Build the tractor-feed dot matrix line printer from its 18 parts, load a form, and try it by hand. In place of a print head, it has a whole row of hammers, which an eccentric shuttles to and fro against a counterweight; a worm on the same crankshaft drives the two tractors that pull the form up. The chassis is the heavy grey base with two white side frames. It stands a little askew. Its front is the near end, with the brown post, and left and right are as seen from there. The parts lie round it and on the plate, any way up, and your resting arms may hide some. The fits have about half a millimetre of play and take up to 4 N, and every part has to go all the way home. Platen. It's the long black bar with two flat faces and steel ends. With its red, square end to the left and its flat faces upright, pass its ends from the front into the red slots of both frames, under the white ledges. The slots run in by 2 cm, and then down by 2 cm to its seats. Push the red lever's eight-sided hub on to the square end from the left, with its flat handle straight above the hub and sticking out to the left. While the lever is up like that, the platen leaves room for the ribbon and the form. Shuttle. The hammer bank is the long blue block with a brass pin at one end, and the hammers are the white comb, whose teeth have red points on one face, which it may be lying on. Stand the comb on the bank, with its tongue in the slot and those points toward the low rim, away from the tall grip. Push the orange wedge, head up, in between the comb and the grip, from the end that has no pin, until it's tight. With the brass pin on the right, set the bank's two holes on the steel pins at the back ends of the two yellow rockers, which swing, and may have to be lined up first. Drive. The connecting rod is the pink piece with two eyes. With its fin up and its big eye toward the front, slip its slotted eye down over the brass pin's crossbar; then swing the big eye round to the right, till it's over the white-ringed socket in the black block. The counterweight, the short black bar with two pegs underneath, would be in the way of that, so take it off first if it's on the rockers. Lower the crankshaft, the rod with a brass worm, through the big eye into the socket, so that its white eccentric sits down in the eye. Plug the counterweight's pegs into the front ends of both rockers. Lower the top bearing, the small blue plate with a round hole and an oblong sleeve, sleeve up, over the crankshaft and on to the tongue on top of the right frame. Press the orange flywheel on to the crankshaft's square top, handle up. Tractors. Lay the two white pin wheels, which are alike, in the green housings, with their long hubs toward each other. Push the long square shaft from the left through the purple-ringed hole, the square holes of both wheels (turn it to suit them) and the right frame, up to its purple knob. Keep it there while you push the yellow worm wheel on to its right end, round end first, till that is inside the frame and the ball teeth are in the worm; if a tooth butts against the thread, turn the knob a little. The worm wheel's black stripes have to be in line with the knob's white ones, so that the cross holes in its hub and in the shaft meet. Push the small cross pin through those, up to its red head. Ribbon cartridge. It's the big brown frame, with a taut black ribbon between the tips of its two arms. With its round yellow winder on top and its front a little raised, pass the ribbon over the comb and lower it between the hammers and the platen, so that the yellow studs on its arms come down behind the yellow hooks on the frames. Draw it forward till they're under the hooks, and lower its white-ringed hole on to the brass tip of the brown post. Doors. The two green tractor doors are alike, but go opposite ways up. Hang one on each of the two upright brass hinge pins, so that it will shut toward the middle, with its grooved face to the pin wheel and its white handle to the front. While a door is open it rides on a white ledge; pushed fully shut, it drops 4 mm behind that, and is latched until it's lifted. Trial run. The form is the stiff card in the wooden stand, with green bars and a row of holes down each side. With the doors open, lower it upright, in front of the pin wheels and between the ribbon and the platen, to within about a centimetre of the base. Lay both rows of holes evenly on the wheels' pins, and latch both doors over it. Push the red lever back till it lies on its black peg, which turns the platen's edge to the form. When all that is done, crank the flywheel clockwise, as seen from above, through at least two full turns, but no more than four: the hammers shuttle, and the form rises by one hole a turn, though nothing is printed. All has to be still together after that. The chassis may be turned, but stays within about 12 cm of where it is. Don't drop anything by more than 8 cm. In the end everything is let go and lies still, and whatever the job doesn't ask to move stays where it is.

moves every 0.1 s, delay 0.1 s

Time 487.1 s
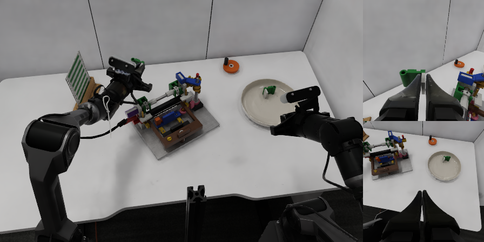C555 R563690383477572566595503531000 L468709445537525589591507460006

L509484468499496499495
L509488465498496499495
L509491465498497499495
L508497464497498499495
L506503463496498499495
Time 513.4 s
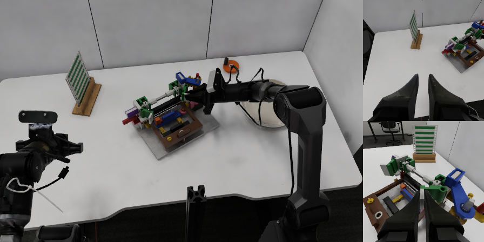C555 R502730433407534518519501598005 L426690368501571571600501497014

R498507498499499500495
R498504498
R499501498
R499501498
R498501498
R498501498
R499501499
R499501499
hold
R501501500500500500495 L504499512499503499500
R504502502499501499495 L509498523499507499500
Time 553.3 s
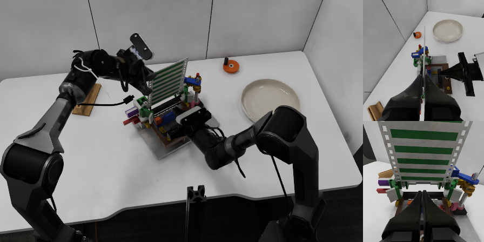C555 R493725416445519581583501556000 L480688416551572548554516417002

L499497501
hold
hold
hold
hold
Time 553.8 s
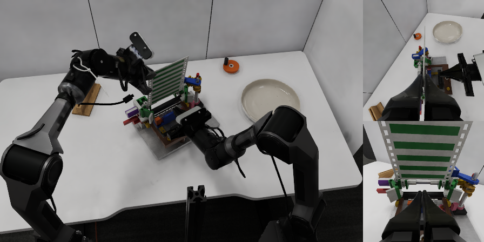C555 R493725416445519581583501556000 L480687416552571548554517417002

hold
hold
hold
L499504500
L498508501
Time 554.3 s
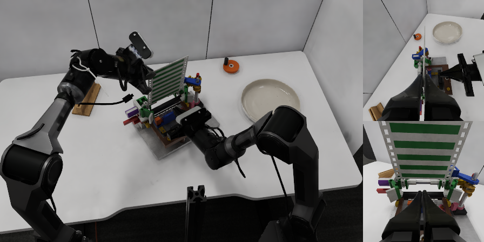C555 R493725416445519581583501556000 L479686416552571548554517417002

L498511501501499500499
L498512502
L498511503
L498510503
L498511503
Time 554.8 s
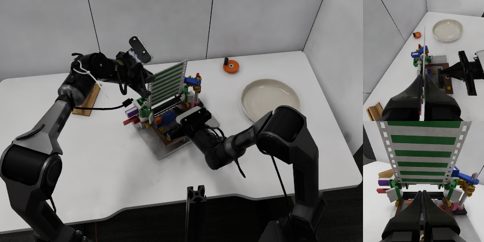C555 R493725416445519581583501556000 L479690416552571548553517417002

L498511503
L499508503
L499508503
L499509503
L498509503
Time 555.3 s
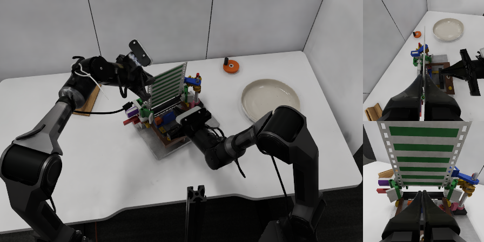C555 R493725416445519581583501556000 L479693417552570548553517417002

L498510503
L498511503
L499511503
L499509503
L499506502
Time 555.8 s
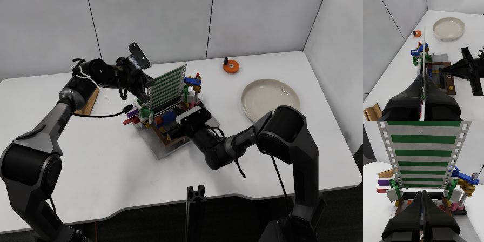C555 R493725416445519581583501556000 L478695417552570549553518417002

L499506502
L499506502
L499506502
L499505502
L500504501
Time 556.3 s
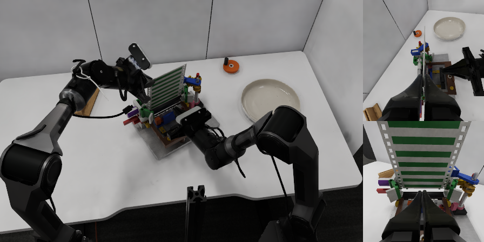C555 R493725416445519581583501556000 L478696417552570549554518418002

L500503501
hold
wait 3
L501502500
L503505500
L501507501
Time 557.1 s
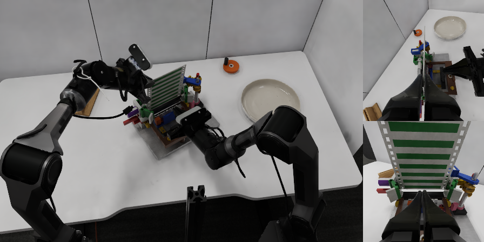C555 R493725416445519581583501556000 L478697418552570549554517418002

L498509502
L498508502
L499508501
L499507501
L499507501
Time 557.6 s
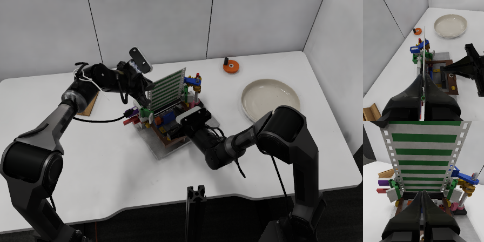C555 R493725416445519581583501556000 L478701418552570549554517418002

L499508501
L499508502
L499508502
L500507501
L500505501
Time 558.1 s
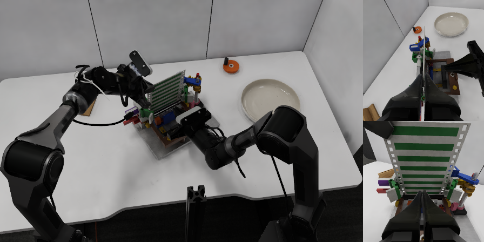C555 R493725416445519581583501556000 L478704419552570549554517418002

L500503500
hold
hold
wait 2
L501503499
L502508499
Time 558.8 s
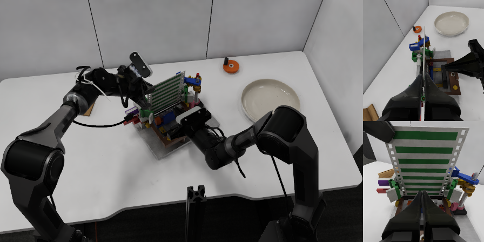C555 R493725416445519581583501556000 L478705419552570549554517418002

L500510501
L498511503
L497511503
L498511502
L499511502
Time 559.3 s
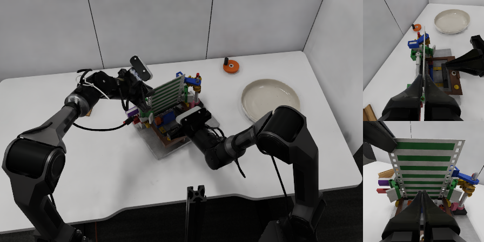C555 R493725416445519581583501556000 L477709419552570549554517418002

L499511502
L499511502
L499511501
L499507501
L500507501
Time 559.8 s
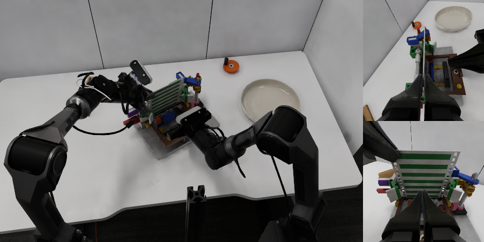C555 R493725416445519581583501556000 L477714420552570549554517418002

L500507501
L500507501
L499507500
L499508501
L499507500
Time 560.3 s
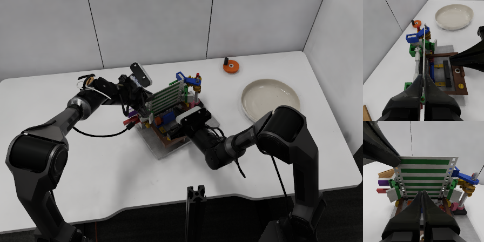C555 R493725416445519581583501556000 L477716420552570549554518418002

L500504500
hold
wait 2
L499500501499500499499
L498499503498500498499
L499499502498500498499
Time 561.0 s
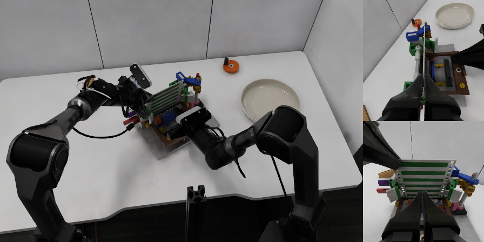C555 R493725416445519581583501556000 L476718421552570549555517418002

L501498501498501498499
L501498501
L501498501498501498499
L501498501498501498499
L501497500497501498499
